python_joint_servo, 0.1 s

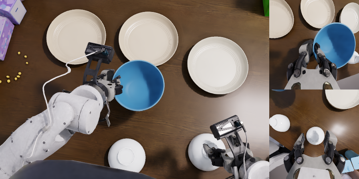R joints -117 -45 103 -133 -40 -10 58, 306 -245 125, 47 40 -78, 53 -84 -11, 68. L joints 67 -72 -50 -112 65 40 -67, 437 63 131, 59 -22 -78, -12 -97 19, 4. Camera 189 -35 1025, 25 4 -97, 16 -99 0
right.servo_j([-2.048, -0.780, 1.798, -2.318, -0.699, -0.167, 1.019])
right.gripper.move(0.068)
left.servo_j([1.173, -1.248, -0.879, -1.946, 1.129, 0.697, -1.161])
left.gripper.move(0.004)

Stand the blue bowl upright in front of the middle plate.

right.servo_j([-2.208, -0.788, 1.820, -2.388, -0.876, -0.185, 0.956])
left.servo_j([1.219, -1.257, -0.838, -1.866, 1.140, 0.665, -1.049])
left.gripper.move(0.000)
